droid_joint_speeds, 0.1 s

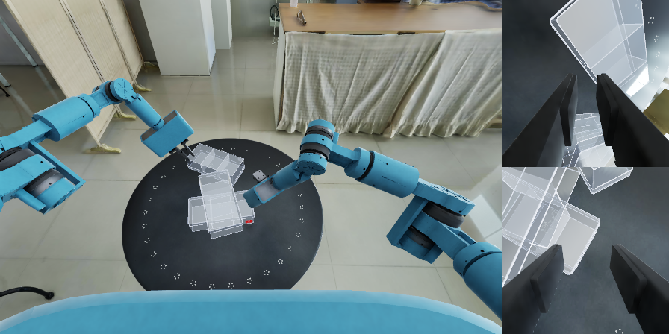R joints 154 -90 20 83 -135 79 37, 482 -23 123, 36 33 -87, 61 -79 -5, 42. L joints -149 -83 140 -34 112 -72 137, 661 221 114, 6 -41 -91, 47 -79 39, 16. Torso joints 212. Base. Head 0 50. Camera 64 -3 730, 66 0 -75, 0 -100 0

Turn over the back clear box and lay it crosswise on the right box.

[-0.11, -0.05, 0.25, -0.74, 0.11, -0.69, -1.42, 0.42, 0.17, 0.23, -0.16, -0.21, -0.03, 0.38, -0.58, 0.78, 0.000, 0.000, 0.000, 0.00, 0.00, 0.00]
